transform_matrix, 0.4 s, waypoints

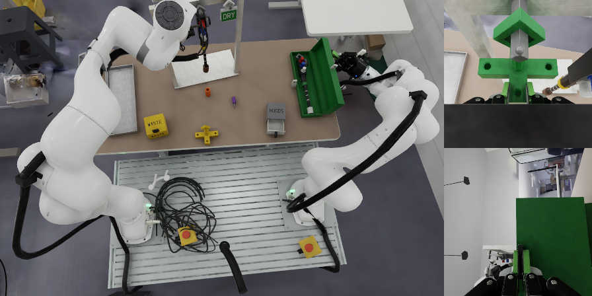R 627 -615 104, 55 79 26, 1 31 -95, 7. L 530 114 383, 57 9 -82, 16 -99 1, 25. Camera -182 3 1127, 34 -2 -94, -9 -100 -1
right matrix: 0.832 0.008 0.555 0.627 -0.529 0.311 0.790 -0.615 -0.166 -0.950 0.263 0.104; gripper: 0.007
left matrix: 0.807 0.163 0.567 0.530 0.138 -0.987 0.086 0.114 0.573 0.009 -0.819 0.383; gripper: 0.025

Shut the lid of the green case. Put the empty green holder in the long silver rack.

right matrix: 0.832 -0.001 0.555 0.629 -0.553 0.093 0.828 -0.597 -0.052 -0.996 0.076 0.120; gripper: 0.000
left matrix: 0.802 0.161 0.575 0.530 0.136 -0.987 0.086 0.114 0.582 0.010 -0.813 0.383; gripper: 0.001
